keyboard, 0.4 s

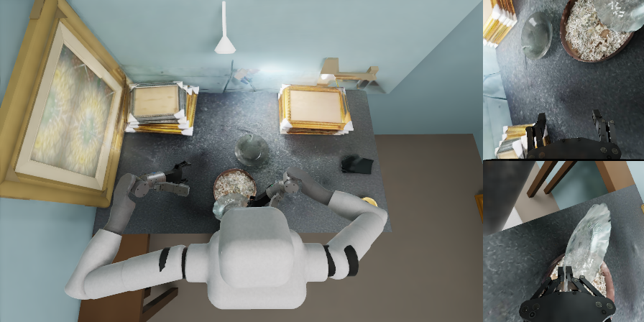R 26 1159 140, -68 64 -35, -73 -55 41, 3. L -249 1062 289, 55 74 39, -24 58 -78, 72. Camera 1259, 0 95 31, 100 1 0

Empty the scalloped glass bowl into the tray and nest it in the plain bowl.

R> a11 r13 w7 k12 e6 l2 x3
